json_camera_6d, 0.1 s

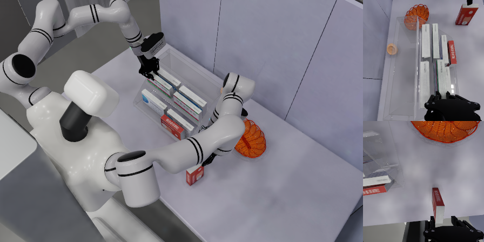R 64 129 1297, -31 72 62, 64 64 -43, 44. L -106 -175 1453, 28 58 77, -67 69 -27, 16. Camera 1315, -1 -53 -85
{"right": {"position": [0.064, 0.129, 1.297], "rotation": [0.706, -0.263, 0.658, 0.638, 0.638, -0.430], "gripper": 0.044}, "left": {"position": [-0.106, -0.175, 1.453], "rotation": [0.684, 0.439, -0.583, -0.672, 0.689, -0.270], "gripper": 0.016}}

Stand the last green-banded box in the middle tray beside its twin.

{"right": {"position": [0.064, 0.129, 1.297], "rotation": [0.706, -0.263, 0.658, 0.638, 0.639, -0.430], "gripper": 0.045}, "left": {"position": [-0.103, -0.165, 1.469], "rotation": [0.681, 0.441, -0.584, -0.676, 0.686, -0.270], "gripper": 0.010}}
